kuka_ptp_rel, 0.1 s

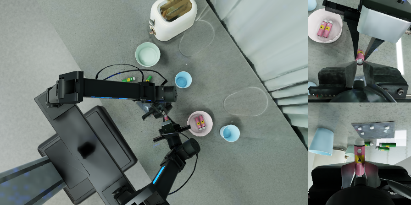R joints 3 106 44 6 -54 -62, 343 -97 121, 26 82 -50, -96 23 -13, 17. L joints -35 120 89 -39 24 -128, 346 -74 145, -1 -50 -87, -100 1 0, 12. Camera 304 -56 1131, 4 5 -100, 82 -58 0

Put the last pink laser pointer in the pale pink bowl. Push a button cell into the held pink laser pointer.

R: PTP_REL {A1 0.01, A2 0.00, A3 0.01, A4 0.02, A5 -0.05, A6 0.00}
R: GRIP(0.0)
L: PTP_REL {A1 0.62, A2 -0.77, A3 -1.35, A4 1.17, A5 1.59, A6 0.18}
L: GRIP(24.8)
